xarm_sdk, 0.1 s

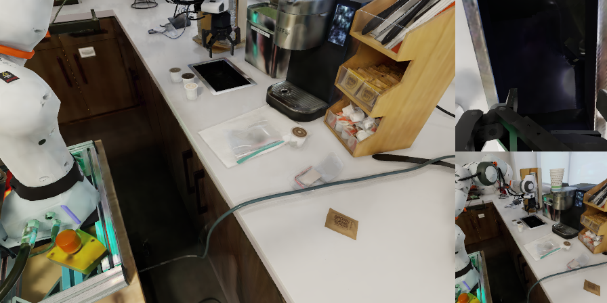R 613 366 73, -1 0 -100, 99 -16 -1, 83. Camera 170 -541 483, 34 66 -67, 89 -46 0
arm.set_servo_cartesian([613.2, 366.4, 73.2, -179.7, 0.2, 81.1])
arm.set_gripper_position(806)

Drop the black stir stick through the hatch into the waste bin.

arm.set_servo_cartesian([593.8, 357.3, 123.9, -179.7, 0.1, 81.1])
arm.set_gripper_position(803)
